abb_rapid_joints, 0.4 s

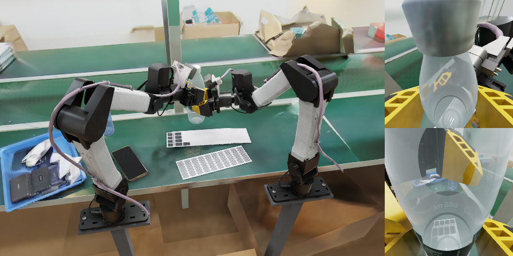R joints 24 99 44 40 -54 -12, 328 -8 177, 20 97 -15, 98 -20 -1, 62. L joints -36 84 48 20 21 4, 329 -8 234, 53 -81 -25, -84 -55 2, 60. Camera -497 141 754, 76 -12 -64, -16 -99 0
T_ROB_R: MoveAbsJ [23.6,98.8,44.0,39.6,-53.5,-11.8], vmax, fine, tool0;
T_ROB_R: g_MoveTo 62.4;
T_ROB_L: MoveAbsJ [-35.6,83.7,48.3,19.8,21.0,4.2], vmax, fine, tool0;
T_ROB_L: g_MoveTo 60.2;

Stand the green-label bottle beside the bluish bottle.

T_ROB_R: MoveAbsJ [23.3,98.8,44.2,39.4,-54.4,-12.1], vmax, fine, tool0;
T_ROB_R: g_MoveTo 87.9;
T_ROB_L: MoveAbsJ [-35.7,83.7,48.1,19.4,20.8,4.2], vmax, fine, tool0;
T_ROB_L: g_MoveTo 51.2;
